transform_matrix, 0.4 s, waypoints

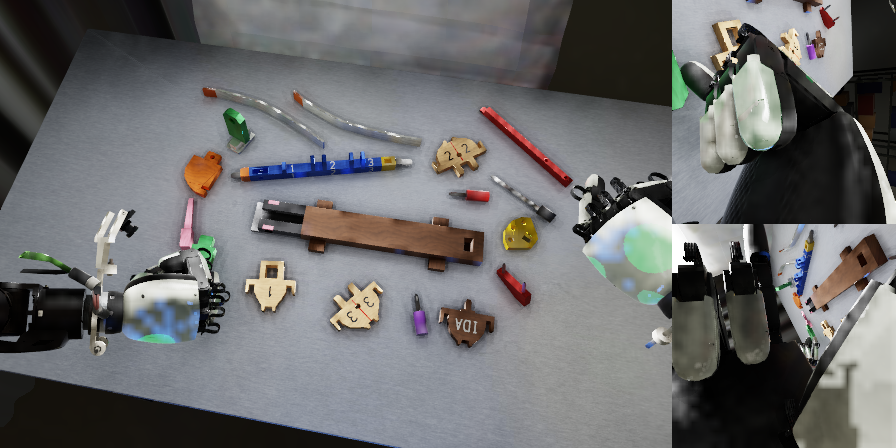R 465 -295 184, 59 -7 -81, -48 -83 -28, 96, tips 35 136 68, 37 13 82, 24 77 -1, 40 74 -13, 55 71 -26. L 357 247 39, 49 -3 -87, -6 -100 0, 32, tips 21 -99 83, 22 -44 89, 15 -74 13, 32 -73 3, 49 -72 -7. Camera 152 16 750, 40 6 -92, 14 -99 0
right matrix: 0.650 -0.483 0.587 0.465 -0.556 -0.829 -0.067 -0.295 0.519 -0.283 -0.807 0.184; gripper: 0.096; thumb: 0.035 0.136 0.068; index: 0.037 0.013 0.082; middle: 0.024 0.077 -0.001; ring: 0.040 0.074 -0.013; little: 0.055 0.071 -0.026
left matrix: 0.868 -0.060 0.492 0.357 -0.050 -0.998 -0.034 0.247 0.494 0.005 -0.870 0.039; gripper: 0.032; thumb: 0.021 -0.099 0.083; index: 0.022 -0.044 0.089; middle: 0.015 -0.074 0.013; ring: 0.032 -0.073 0.003; little: 0.049 -0.072 -0.007

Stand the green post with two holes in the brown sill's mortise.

left matrix: 0.903 0.252 0.348 0.385 0.333 -0.922 -0.196 0.152 0.272 0.293 -0.917 0.061; gripper: 0.000; thumb: 0.020 -0.099 0.083
